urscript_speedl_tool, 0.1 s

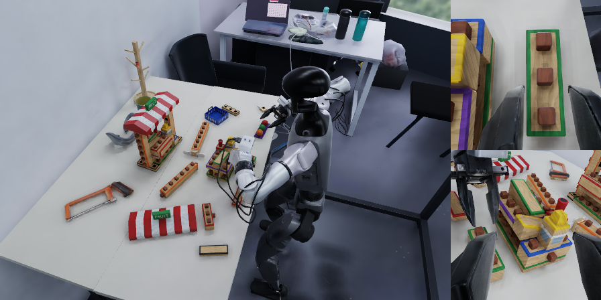R 168 806 997, -80 15 -58, -60 -20 78, 46. L 92 898 874, 27 71 65, 92 0 -39, 26. Camera 972, 0 70 72, 100 0 0

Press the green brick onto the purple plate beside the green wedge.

speedl(in_tool([0.000, 0.000, 0.000, 0.00, 0.00, 0.00]), a=5) # right
rq_move(111) # right
speedl(in_tool([-0.006, -0.002, 0.014, 0.00, 0.00, 0.00]), a=5) # left
rq_move(177) # left
